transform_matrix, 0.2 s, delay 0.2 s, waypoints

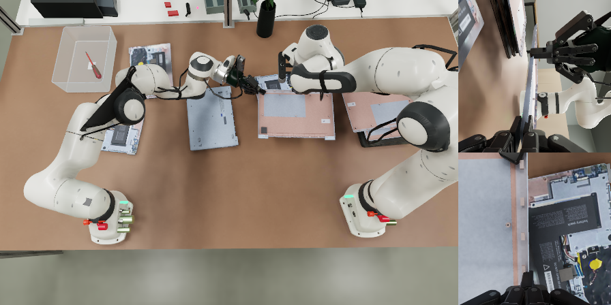R 471 -273 165, 2 1 -100, 100 -6 2, 2. L 466 -133 153, -54 -84 -3, -5 0 100, 9. Camera -151 20 1221, 31 0 -95, -3 -100 -1
right matrix: 0.058 0.998 0.024 0.471 0.998 -0.058 0.005 -0.273 0.007 0.024 -1.000 0.165; gripper: 0.002
left matrix: 0.838 -0.045 -0.544 0.466 -0.545 -0.004 -0.839 -0.133 0.035 0.999 -0.028 0.153; gripper: 0.009

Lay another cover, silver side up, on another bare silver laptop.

right matrix: 0.061 0.998 0.020 0.470 0.998 -0.061 0.004 -0.273 0.006 0.019 -1.000 0.165; gripper: 0.000
left matrix: 0.838 -0.039 -0.544 0.464 -0.545 -0.003 -0.839 -0.132 0.031 0.999 -0.024 0.153; gripper: 0.000
